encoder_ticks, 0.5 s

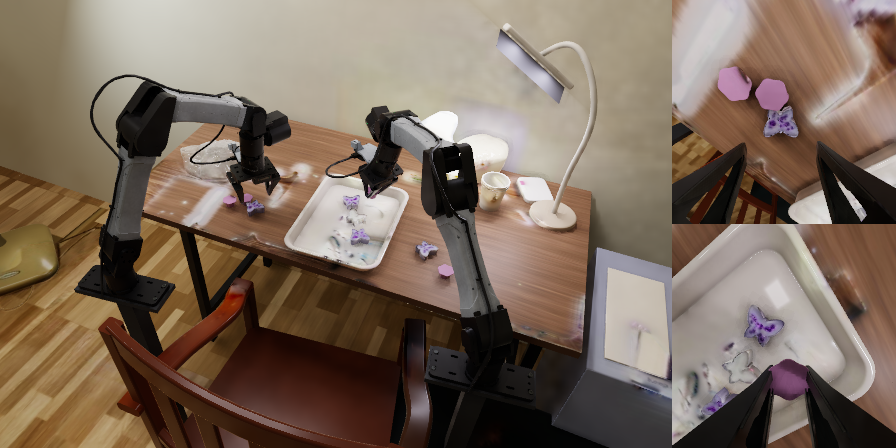R joints 35 141 131 -65 -5 -16, 434 -80 64, 16 22 -96, 78 -62 -2, 32. L joints -31 115 90 -65 -5 -76, 331 214 63, 4 7 -100, 70 -71 -2, 74. Camera -608 -261 872, 72 20 -66, 27 -96 2
2445,3650,3538,1308,1989,1868,32,1691,3359,3076,1304,1994,1182,74

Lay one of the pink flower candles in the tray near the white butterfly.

2450,3650,3471,1375,1992,1873,22,1690,3369,3013,1375,1994,1175,75
